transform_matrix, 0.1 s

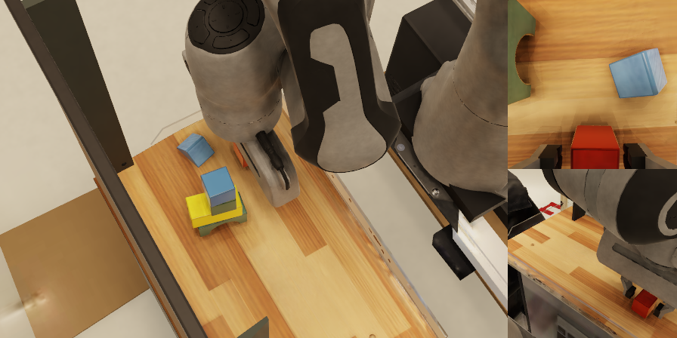R 237 -130 23, -8 0 -100, -4 -100 0, 45. Camera 432 216 851, -20 -35 -91, -87 50 0
matrix: 0.996 -0.043 -0.076 0.237 -0.043 -0.999 0.004 -0.130 -0.076 0.000 -0.997 0.023; gripper: 0.045

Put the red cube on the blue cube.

matrix: 0.996 -0.043 -0.077 0.237 -0.043 -0.999 0.004 -0.130 -0.077 -0.001 -0.997 0.020; gripper: 0.042
